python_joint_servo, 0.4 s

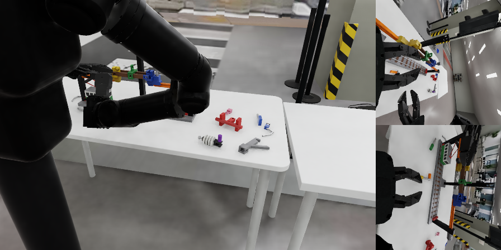R joints -37 -37 99 -109 -63 -10 -76, 420 -58 65, 87 1 -49, 5 -100 7, 31. L joints -38 48 -65 -84 45 -12 -31, 527 55 197, 37 -90 -22, -93 -35 -15, 26. Camera -420 -484 559, 84 19 -50, 22 -98 1
right.servo_j([-0.650, -0.638, 1.736, -1.898, -1.101, -0.169, -1.326])
right.gripper.move(0.031)
left.servo_j([-0.660, 0.846, -1.141, -1.470, 0.791, -0.210, -0.536])
left.gripper.move(0.026)

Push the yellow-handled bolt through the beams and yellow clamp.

right.servo_j([-0.491, -0.446, 1.632, -1.702, -1.028, -0.208, -1.336])
right.gripper.move(0.032)
left.servo_j([-0.917, 0.853, -1.223, -1.493, 0.415, -0.152, -0.725])
